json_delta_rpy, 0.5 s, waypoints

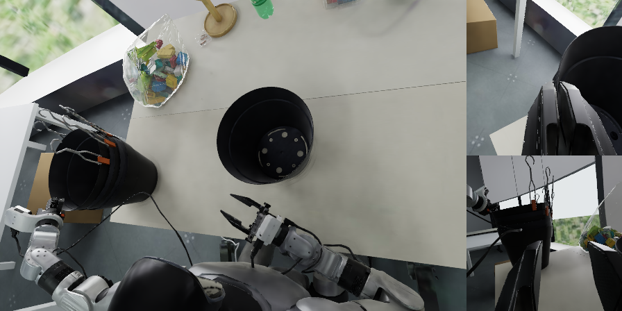R 166 66 189, 39 85 36, 92 -37 -13, 34. L 118 597 250, 56 72 -41, 83 -50 25, 3. Camera 155 -204 718, 20 46 -87, 13 -89 -44

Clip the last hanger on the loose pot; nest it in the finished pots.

{"right": {"position": {"x": -0.1, "y": 0.2, "z": -0.2}, "rotation": {"roll": -0.3, "pitch": 0.1, "yaw": -0.3}, "grip": 0.41}, "left": {"position": {"x": 5.6, "y": 2.9, "z": -6.0}, "rotation": {"roll": 1.5, "pitch": -1.3, "yaw": -0.3}, "grip": 0.00}}
